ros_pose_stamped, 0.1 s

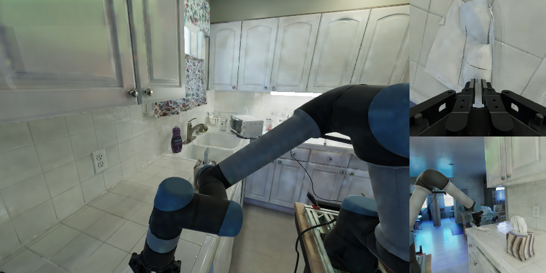R 604 337 56, 24 8 -97, -92 -30 -25, 9. Camera 397 584 551, 26 -92 -30, -96 -28 2
pose: {position: {x: 0.6035, y: 0.3367, z: 0.0563}, orientation: {x: -0.802, y: 0.584, z: -0.075, w: 0.103}}
gripper: {position: 0.0089}

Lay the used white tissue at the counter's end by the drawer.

pose: {position: {x: 0.5909, y: 0.3363, z: 0.0482}, orientation: {x: -0.801, y: 0.584, z: -0.075, w: 0.106}}
gripper: {position: 0.0224}
